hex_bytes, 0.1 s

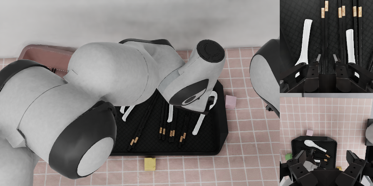R 299 702 323, 0 100 -2, 4 -2 -100, 85. L 160 989 401, -2 100 -1, -97 -2 26, 23. Camera 1026, 0 91 41, 100 0 0

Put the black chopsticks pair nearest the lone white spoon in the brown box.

8008008008008008000038017FF81B800800800BB1
